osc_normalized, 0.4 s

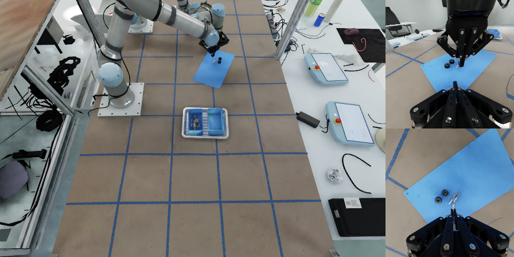R 563 -29 42, -1 0 -100, -84 -54 1, 4. L 554 42 16, 36 -75 -56, -90 -43 0, 0. Camera 419 -1112 993, 0 48 -88, 100 -1 0

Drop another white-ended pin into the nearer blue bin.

[-0.002, -0.001, 0.117, 0.000, 0.000, 0.000, 0.99, 0.000, 0.000, 0.000, 0.000, 0.000, 0.000, 1.00]
